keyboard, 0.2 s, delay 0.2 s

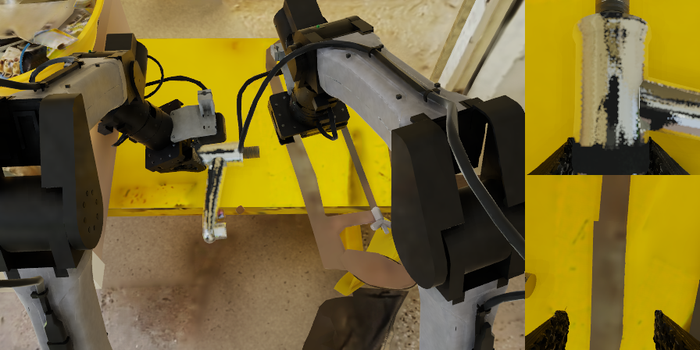R 54 640 437, -7 97 23, 96 0 29, 56. L -115 685 418, 50 86 8, 9 4 -100, 42. Camera 709, -1 87 49, 100 1 0

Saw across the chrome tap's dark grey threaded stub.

R> x1 L> a1 x42
